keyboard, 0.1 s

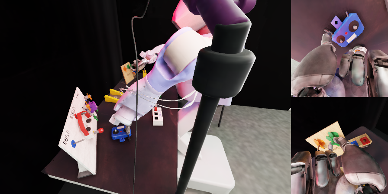R -139 442 1214, -93 12 36, 31 -31 90, 13, tips -47 -79 196, -45 -99 196, -28 -75 101, -8 -76 93, 11 -84 84. L -121 540 508, -33 94 -8, -25 -1 97, 90, tips -61 45 196, -62 152 196, -28 79 96, -7 80 91, 13 87 82. Camera 597, 0 55 83, 100 0 0

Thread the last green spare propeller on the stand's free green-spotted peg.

R> a1 f1 w1 x5 L> z2
